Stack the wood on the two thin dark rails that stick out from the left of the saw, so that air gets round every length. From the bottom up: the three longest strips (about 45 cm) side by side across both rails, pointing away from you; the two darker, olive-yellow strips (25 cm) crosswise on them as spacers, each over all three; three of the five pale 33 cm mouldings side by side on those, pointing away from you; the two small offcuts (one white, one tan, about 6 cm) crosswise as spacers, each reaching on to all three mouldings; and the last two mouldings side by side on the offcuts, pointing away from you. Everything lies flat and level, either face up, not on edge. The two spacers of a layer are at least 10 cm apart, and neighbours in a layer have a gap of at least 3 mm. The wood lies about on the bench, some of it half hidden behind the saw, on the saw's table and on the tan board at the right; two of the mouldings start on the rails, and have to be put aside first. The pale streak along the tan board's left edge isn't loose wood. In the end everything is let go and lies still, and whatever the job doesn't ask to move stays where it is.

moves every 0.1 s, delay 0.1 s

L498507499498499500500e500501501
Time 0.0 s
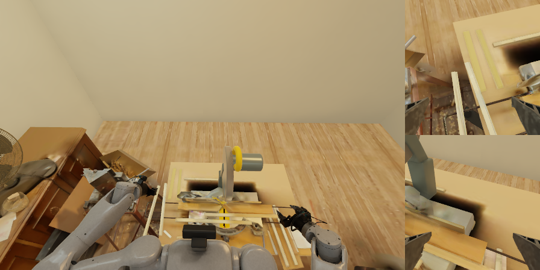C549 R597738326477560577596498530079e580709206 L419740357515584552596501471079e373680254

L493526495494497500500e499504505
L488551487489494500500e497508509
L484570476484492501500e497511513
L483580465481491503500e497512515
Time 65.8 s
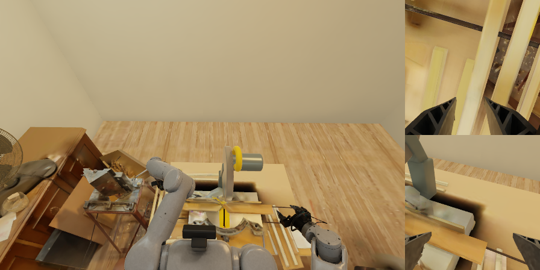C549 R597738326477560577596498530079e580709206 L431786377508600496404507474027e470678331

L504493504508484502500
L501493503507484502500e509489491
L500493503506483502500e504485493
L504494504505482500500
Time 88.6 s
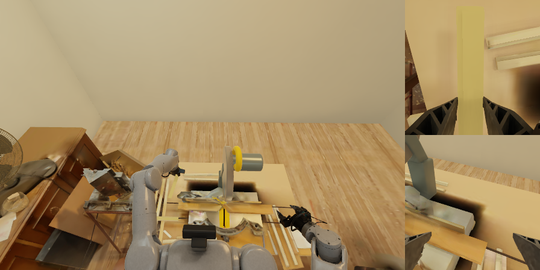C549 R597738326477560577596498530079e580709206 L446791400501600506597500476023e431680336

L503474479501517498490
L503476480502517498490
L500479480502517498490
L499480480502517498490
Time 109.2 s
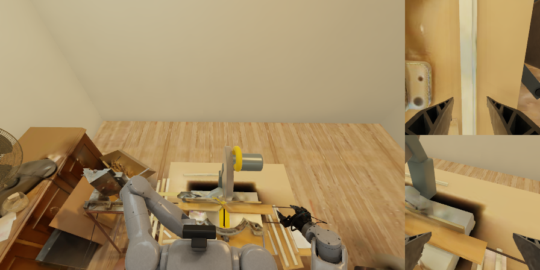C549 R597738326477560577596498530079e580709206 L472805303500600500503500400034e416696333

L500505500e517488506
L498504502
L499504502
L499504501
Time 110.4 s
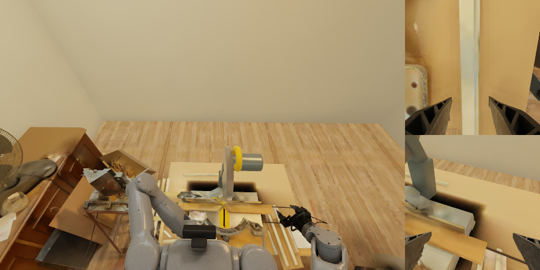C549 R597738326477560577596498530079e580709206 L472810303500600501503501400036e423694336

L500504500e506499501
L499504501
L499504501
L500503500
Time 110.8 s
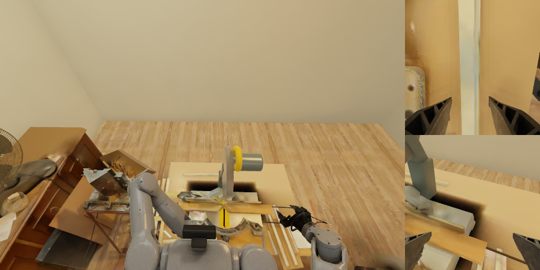C549 R597738326477560577596498530079e580709206 L472811303500600501503501400036e424694336

hold
L500500500
hold
L500499500
L500498500
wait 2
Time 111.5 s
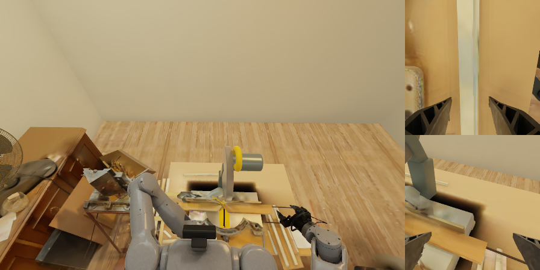C549 R597738326477560577596498530079e580709206 L472811303500600500503500400036e424694336

hold
hold
L500500500500500500464
L500500500500500500464
L500500500500500500479
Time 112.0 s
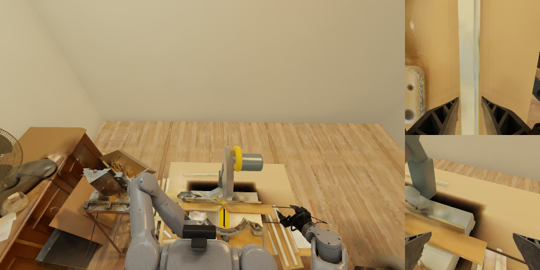C549 R597738326477560577596498530079e580709206 L472811303500600500503500400019e424694336

L500500500500500500484
L500500500500500500484
L500500500500500500484
L505490498
L511479496
L515464497498501500490
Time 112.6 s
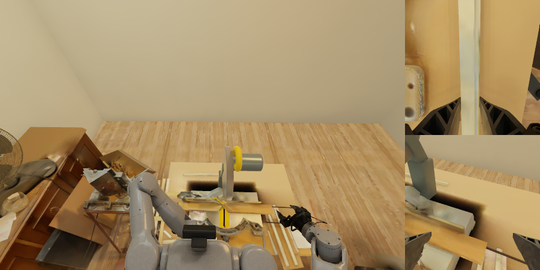C549 R597738326477560577596498530079e580709206 L473808302499600500504500400017e424692336

L514454498496501500490
L505452510497497498490
L495453519497493497490e469448479
L485457529499488497490e461448470
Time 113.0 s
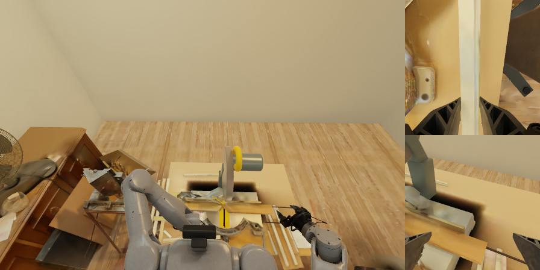C549 R597738326477560577596498530079e580709206 L476791302500600493506493400017e419679332

L479461537502486498490
L475462536502485498490
L474460534502484498490
L473460534501483498490e463473450
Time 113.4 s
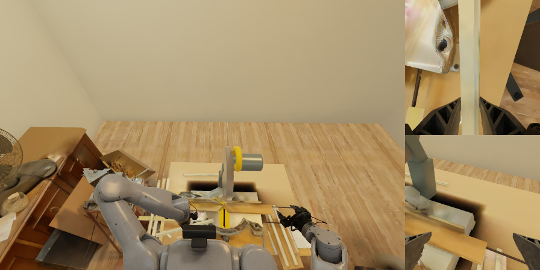C549 R597738326477560577596498530079e580709206 L466775314504600493524492403017e402664317

L474460534500482497490e471476450
L472460539502482498490
L473461537502482498490
L477466537503481500490e501475470
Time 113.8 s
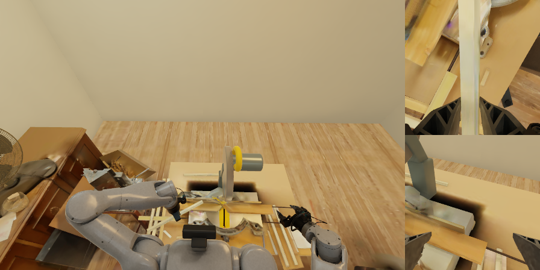C549 R597738326477560577596498530079e580709206 L455759326509599493547490412017e391657299

L478469539504481503490e516467479
L485481528503488503490
L492491516502494502490
L496497507501496502490e519481497
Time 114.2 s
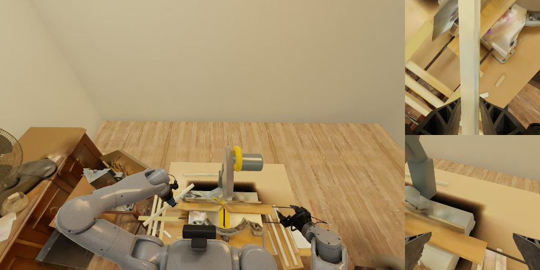C549 R597738326477560577596498530079e580709206 L448749337508600498564493424017e394648291

L496497507501497502490e523477496
L494497507501498503490
L496497507501497502490
L497498506501497501490e519485497
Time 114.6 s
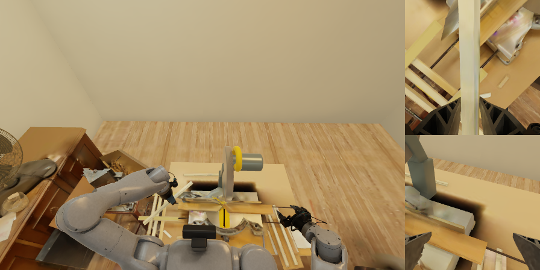C549 R597738326477560577596498530079e580709206 L447747339506600499567495426017e400642291

L497498506e524482496
L494498505501498502490
L495498506501498502490
L497498505e520488497
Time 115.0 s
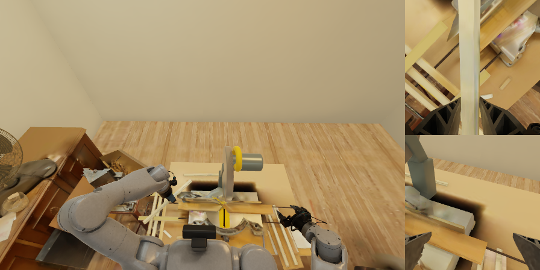C549 R597738326477560577596498530079e580709206 L446747341506600500569496428017e407637290

L498498504501498501490e525485497
L495498505501498503490
L496498505501498502490
L497499504e517492498
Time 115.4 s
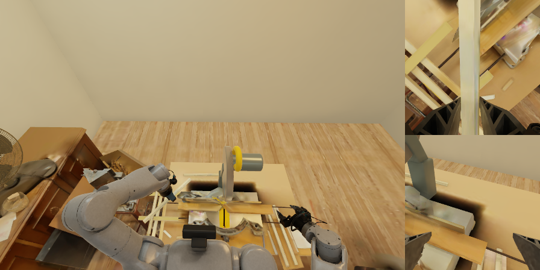C549 R597738326477560577596498530079e580709206 L446746343504600501571498429017e413633289

L497499504501498501490e521491498
L496498505501498502490
L497498505
L498499503
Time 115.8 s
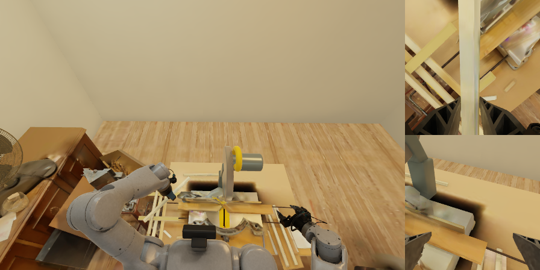C549 R597738326477560577596498530079e580709206 L446745344503600502572499431017e418631289

L498500501e509497499
L498500500e509497499
L497500501
hold
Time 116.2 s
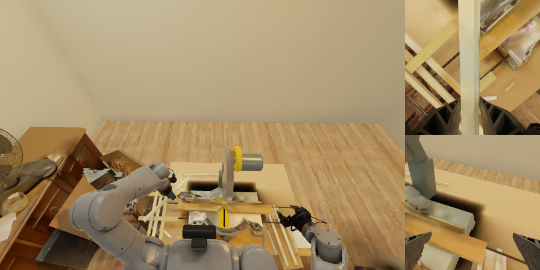C549 R597738326477560577596498530079e580709206 L445745344503600502572499431017e420630289

L499505504500497499490e500502505
L498518512500491497490e496508518
L494536520500483494490e490518533
L484554522499476494490e485528543
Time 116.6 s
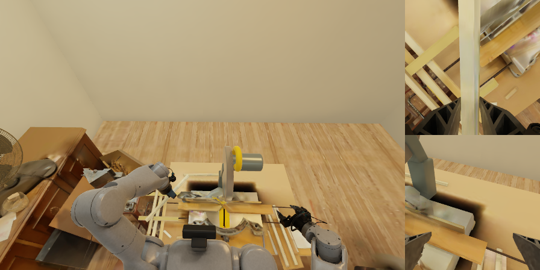C549 R597738326477560577596498530079e580709206 L445750348507600504578497438017e419633294

L469567518497470497490e482537547
L456574507495467502490e481542544
L447572495494468506490e483542537
L450559486494474508490e486536527
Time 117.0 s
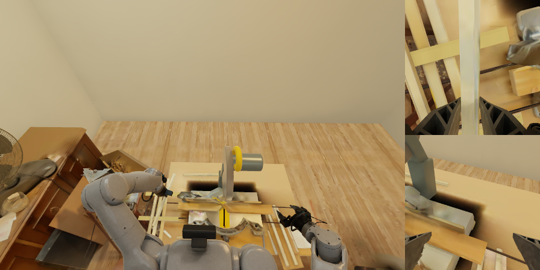C549 R597738326477560577596498530079e580709206 L432775354507600505597495477017e412646309

L465538487495484506490e491524516
L486516493497494502490e496511507
L495504499
L498501500
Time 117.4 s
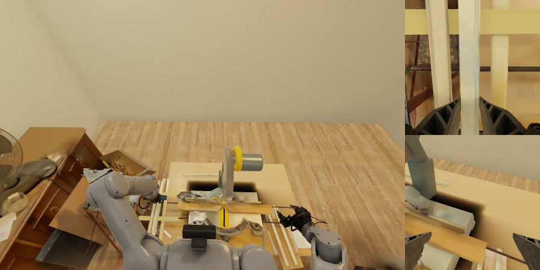C549 R597738326477560577596498530079e580709206 L421788350500600500600500496017e408654316

L498501499
L498501499
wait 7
L500502500
L500503500
L501504501
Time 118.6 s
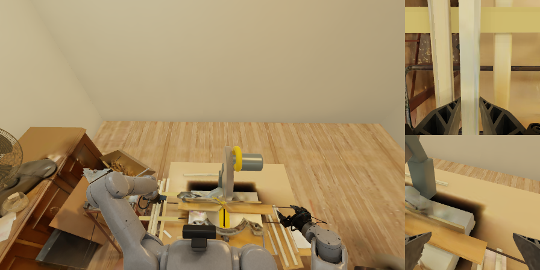C549 R597738326477560577596498530079e580709206 L420789350500600499600500496017e408655316

L501504501
L501504501
L501503501
L502503501
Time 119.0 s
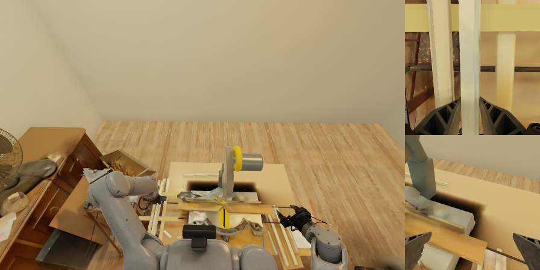C549 R597738326477560577596498530079e580709206 L420790350500600499600500496017e408656317

L502504501
L501504501
L501504501
L502503502
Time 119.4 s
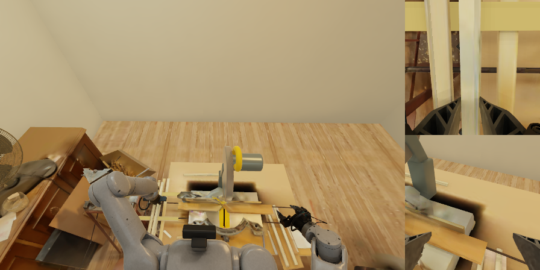C549 R597738326477560577596498530079e580709206 L420792350500600499600500496017e408657318

L502502502
L500500500
hold
hold
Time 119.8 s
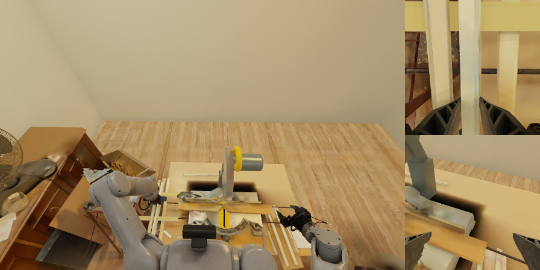C549 R597738326477560577596498530079e580709206 L420792350500600499600500496017e408658318

hold
hold
L500500500500500500514
L500500500500500500505
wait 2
